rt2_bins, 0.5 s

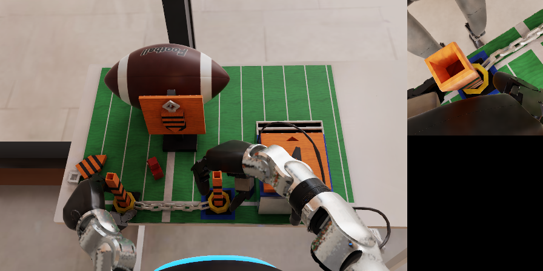R 304 -1 30, -50 24 -83, 57 82 -11, 52, tips -15 52 130, -16 113 127, -48 44 59. L 308 184 26, 31 -49 -81, 83 56 -2, 49, tips 12 57 125, 13 115 133, 47 44 55. Camera 3 -6 757, 52 3 -85, -3 -100 -5

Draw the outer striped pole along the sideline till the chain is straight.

0 134 125 160 128 127 130 100 128 128 128 128 128 128 128 128 128 125 133 144 128 128 126 109 128 128 128 128 128 128 128 128 128
